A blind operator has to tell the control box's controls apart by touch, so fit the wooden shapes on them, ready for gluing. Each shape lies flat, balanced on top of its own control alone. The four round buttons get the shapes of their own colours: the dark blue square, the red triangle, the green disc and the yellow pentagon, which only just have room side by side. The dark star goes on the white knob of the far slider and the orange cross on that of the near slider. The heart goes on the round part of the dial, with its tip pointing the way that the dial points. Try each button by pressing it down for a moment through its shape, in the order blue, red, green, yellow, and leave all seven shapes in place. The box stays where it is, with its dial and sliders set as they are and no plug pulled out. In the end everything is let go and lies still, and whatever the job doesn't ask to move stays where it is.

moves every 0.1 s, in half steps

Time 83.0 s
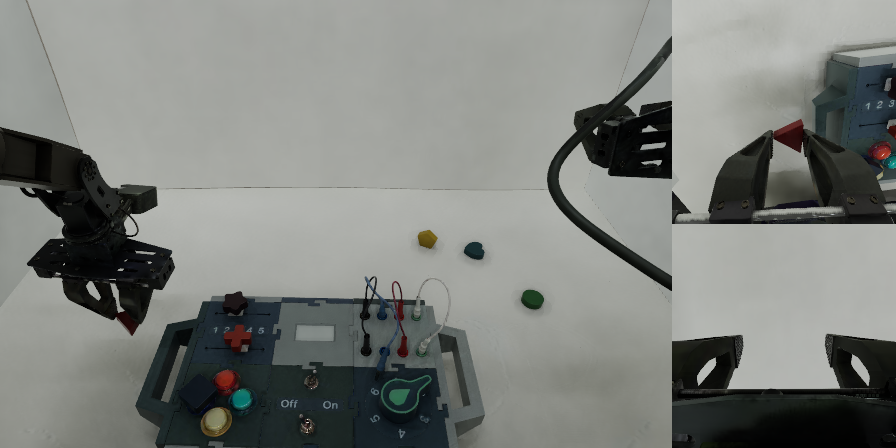C539 R571550362482523596402500481067 L438611342500600501599500487030

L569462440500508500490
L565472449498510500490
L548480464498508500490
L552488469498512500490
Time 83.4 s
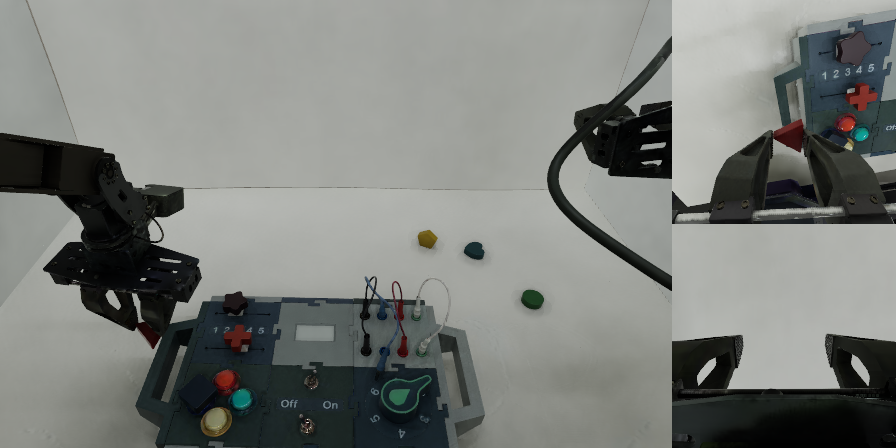C539 R571550362482523596402500481067 L448606334500600501598500483030

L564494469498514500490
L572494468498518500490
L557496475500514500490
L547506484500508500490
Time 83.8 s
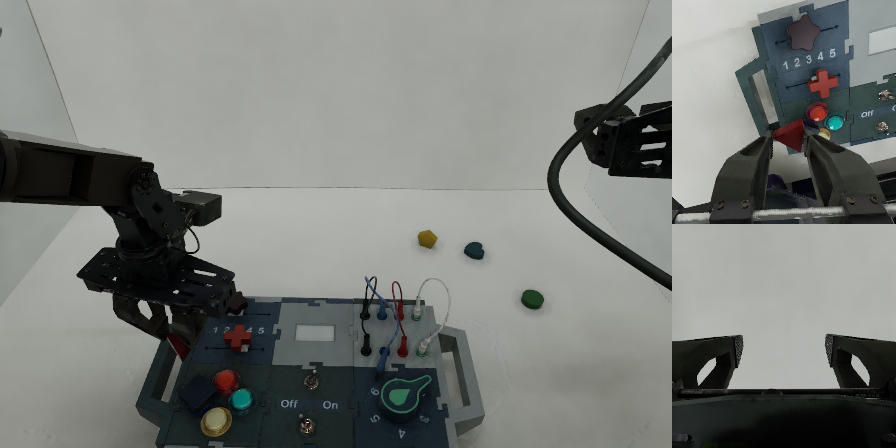C539 R571550362482523596402500481067 L459605330500600501597500475030

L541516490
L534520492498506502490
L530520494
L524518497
